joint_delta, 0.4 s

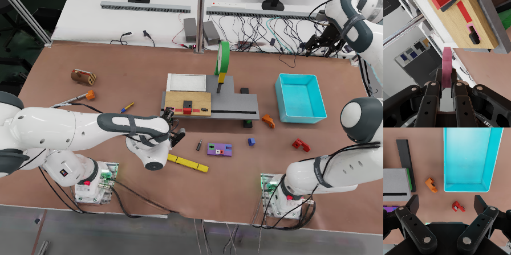R joints 0 2 -5 -93 0 91 -5, 549 -569 427, -8 -1 -100, 3 -100 0, 88. L joints -39 -8 -37 -149 81 121 -14, 309 132 251, 92 3 -40, -35 56 -76, 12. Camera -163 -22 1113, 41 2 -91, 7 -100 1

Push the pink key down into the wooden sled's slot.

R500500500500500500500501 L502658490542657310691488
